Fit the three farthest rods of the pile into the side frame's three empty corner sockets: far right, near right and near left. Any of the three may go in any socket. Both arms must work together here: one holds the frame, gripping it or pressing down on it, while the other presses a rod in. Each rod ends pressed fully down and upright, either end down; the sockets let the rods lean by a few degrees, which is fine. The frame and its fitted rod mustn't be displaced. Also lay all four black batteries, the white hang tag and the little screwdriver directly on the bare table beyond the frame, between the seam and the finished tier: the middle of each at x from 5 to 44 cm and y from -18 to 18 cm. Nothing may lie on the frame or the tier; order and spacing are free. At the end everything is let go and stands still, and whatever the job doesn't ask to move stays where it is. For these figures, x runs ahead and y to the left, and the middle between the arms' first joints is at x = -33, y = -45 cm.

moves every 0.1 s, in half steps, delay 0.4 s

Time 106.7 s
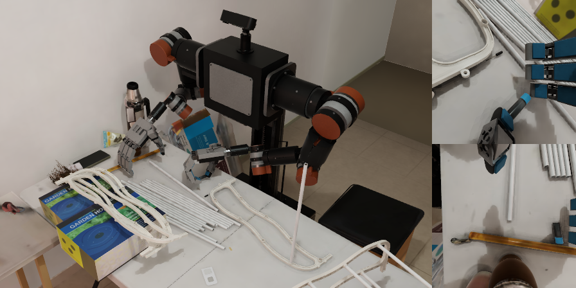C535 R421832703538589526590458510141e458794796 L484838671503595469421483442037e599793649

R509500495501512499500 L530490387500484500500
R512498489503520497500 L529490385499484499500
R512494487503526497500 L530490387500482497500
R512494481502526496500e510506454 L530492387501480499500
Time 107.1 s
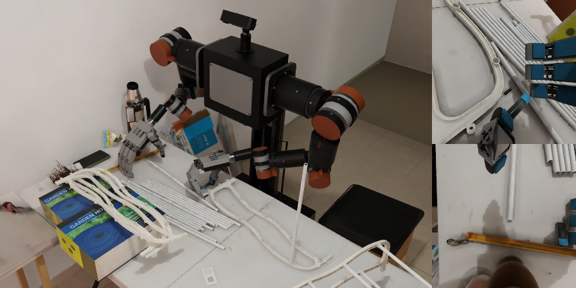C535 R421834703538589525591459508141e459794795 L490835648508595470429484432036e608795647

R510496475500526497500e494510452 L530494387500478500500
R503496473501526499500 L530496387499476499500
R502496472502526496500 L532496386500474497500
R500494470500526497500e486506440 L530498387500470500500
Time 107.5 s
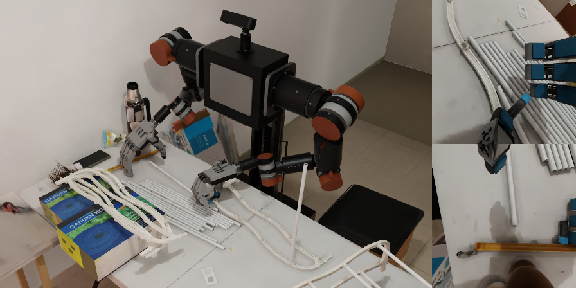C535 R424833700546587518589456488142e465794785 L497832619514595471441485421036e614796645

R497494470500526497500e474506440 L530502387501468501500e484508479
R493494471503524497500 L526504385500470500500e475508474
R494494473502526496500 L521502385500470500500
R496494477499522496500e477500453 L517502383500470500500
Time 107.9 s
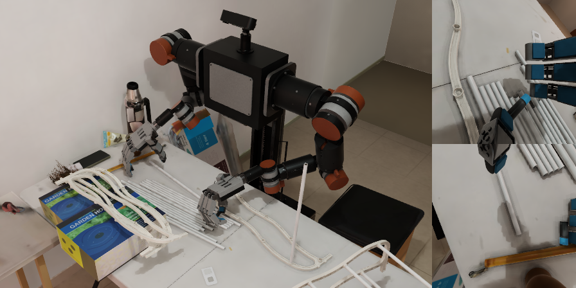C535 R424832695550586509584454471142e465795774 L503832597520595474456485411036e613796644

R497496481500514497500e464502465 L512502382499470499500
R495498491 L505502380499472499500
L500502382500472500500e437498438
L498500381499472499500e436494428
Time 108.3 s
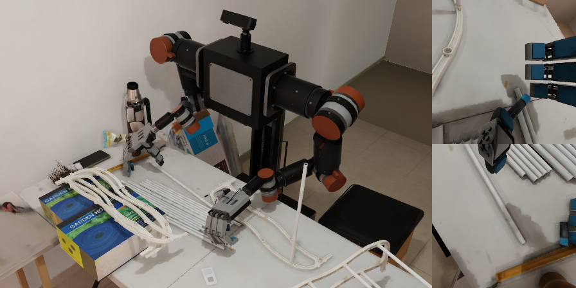C535 R423832689554584500575452454142e462795763 L509833568527594481481486403036e603797638

Re460506498 L495498381499476499500
Re449506497 L496506396499480499500
L496512412499482499500
L497522452499490499500
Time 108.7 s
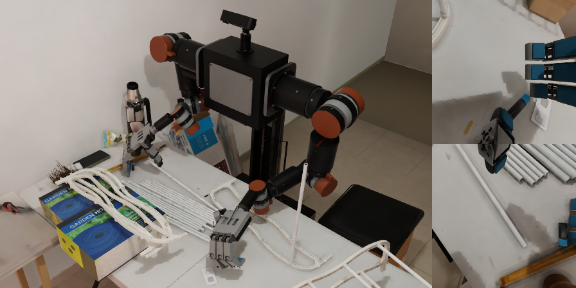C535 R423831688554584499574452453142e458796760 L509834544531594486500486401036e592796628

L498532486
Re448504496 L500526497
Re444502494 L501514499
L500506500
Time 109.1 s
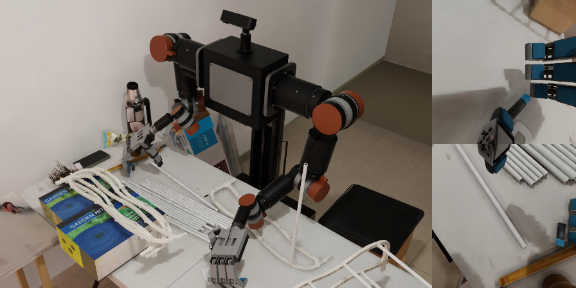C535 R423831688554584499574452453142e452796760 L509839527533594490513485402036e583794616

hold
hold
hold
hold
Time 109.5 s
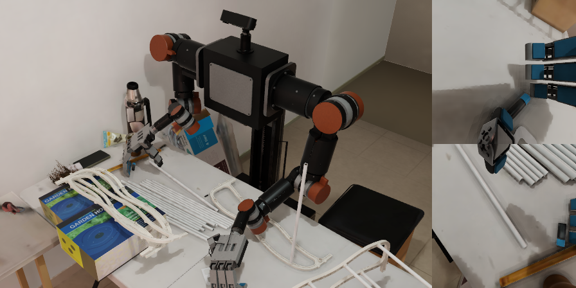C535 R422831688554584499574452453142e448797760 L509841527533594490513485402036e583793613

hold
hold
hold
hold
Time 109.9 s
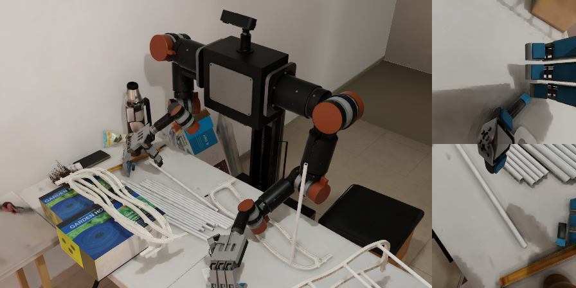C535 R423831688554584499574452453142e448797760 L509841527533594490513485402036e583793613

hold
R499498496500506500500 L500502500500498500520
R498498491499512499500 L500502500500498500520
R496498487500516497500 L500500500500500500507
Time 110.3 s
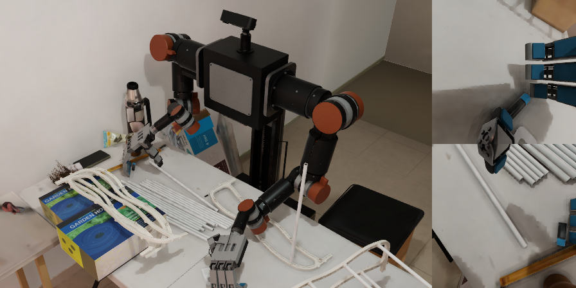C535 R423831688554584500574452453142e448796759 L509841527533594490513485402036e582793613

R494498487500518497500e479490462
R492496483500522497500e475488458 L500486500
R490494482503524497500 L500472500
R490494480499524496500 L500462500
R487496479499526496500 L499456501
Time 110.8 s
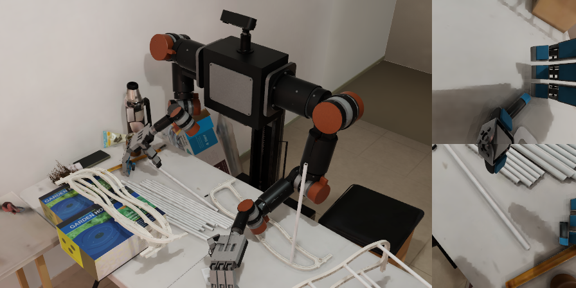C535 R422831686555583492567450444142e448795753 L509842527534594490513485402050e582793614

R483494481500526494500e485480457 L499476501
R481494479499526496500e470480457 L500496500e508502491
R481496482499526499500 Le511502485
R480496483501526499500
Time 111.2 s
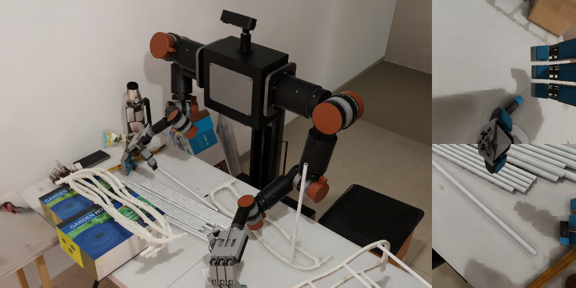C535 R419830682555581480550449431142e444791743 L509833527534594490513485402051e582793616

R480498483501526499500
R478498485500526500500
R478498487500526500500
R478498487501526499500
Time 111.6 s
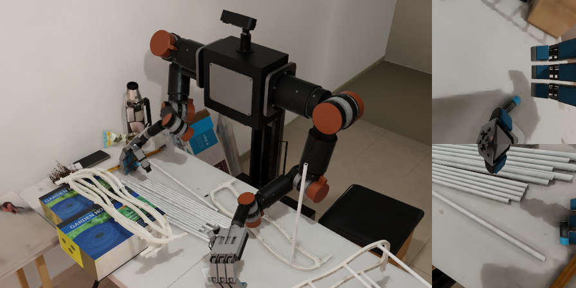C535 R414830678551580468533447422142e439786734 L509833527534594490513485402051e582793615

R478498487501524499500
R478498490501522501500
R491498487501516501500 Le508500488
R502498482500510500500 Le509500486
